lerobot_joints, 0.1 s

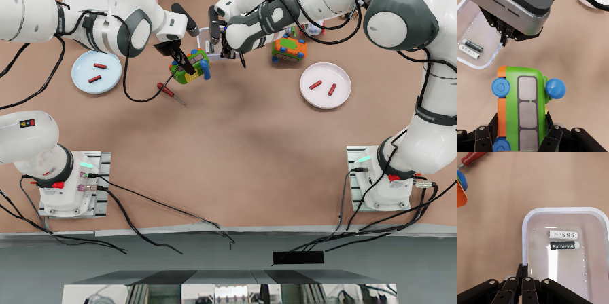R joints 41 33 9 -113 18 159 -64, 425 -2 52, 1 31 -95, 100 7 3, 3. L joints 15 0 -64 -144 -30 154 32, 315 117 155, -2 -31 -95, -84 -52 18, 62. Camera -242 -14 1030, 28 0 -96, -2 -100 -1
{"right_j1.pos": 40.9, "right_j2.pos": 32.9, "right_j3.pos": 9.0, "right_j4.pos": -112.5, "right_j5.pos": 18.2, "right_j6.pos": 158.5, "right_j7.pos": -63.7, "right_grip.pos": 3, "left_j1.pos": 15.3, "left_j2.pos": 0.2, "left_j3.pos": -64.4, "left_j4.pos": -143.7, "left_j5.pos": -29.8, "left_j6.pos": 153.5, "left_j7.pos": 32.2, "left_grip.pos": 69}

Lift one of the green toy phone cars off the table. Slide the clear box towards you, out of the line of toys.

{"right_j1.pos": 42.2, "right_j2.pos": 27.6, "right_j3.pos": 10.6, "right_j4.pos": -121.2, "right_j5.pos": 20.3, "right_j6.pos": 161.1, "right_j7.pos": -60.5, "right_grip.pos": 0, "left_j1.pos": 12.6, "left_j2.pos": -12.9, "left_j3.pos": -60.4, "left_j4.pos": -147.6, "left_j5.pos": -40.7, "left_j6.pos": 146.7, "left_j7.pos": 41.2, "left_grip.pos": 24}
